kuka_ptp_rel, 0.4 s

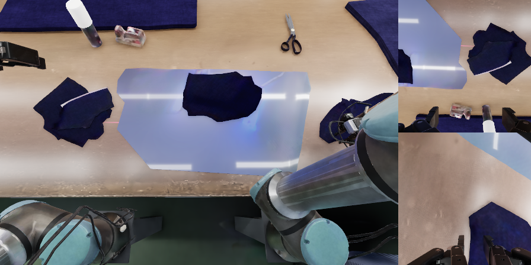R joints 36 -84 131 -137 -90 22, 346 -569 34, 0 0 -100, 97 23 0, 30. L joints 73 -127 112 -104 -82 -16, 371 373 422, 50 -1 -87, -2 100 -2, 87. Camera 77 -2 756, 38 0 -93, -1 -100 0

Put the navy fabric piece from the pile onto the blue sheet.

R: PTP_REL {A1 0.00, A2 0.55, A3 0.24, A4 -0.79, A5 0.00, A6 0.00}
R: GRIP(29.9)
